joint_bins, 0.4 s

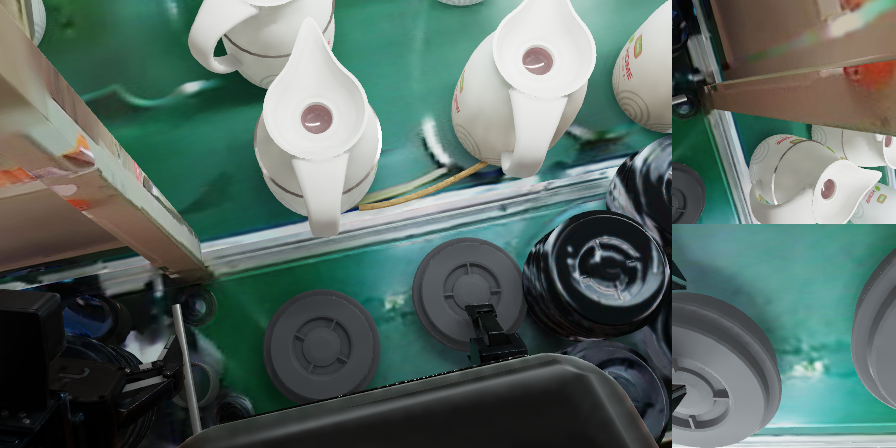R joints 24 -37 56 -120 62 65 24, 191 -185 40, 52 -5 -85, 85 -7 52, 64. L joints 35 34 21 -160 94 75 50, 243 190 293, 60 -24 -77, -30 -95 6, 101. Camera 149 9 938, 24 -5 -97, -20 -98 0

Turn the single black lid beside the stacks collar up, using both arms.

129 128 127 128 128 127 126 55 156 139 117 117 61 101 70 242
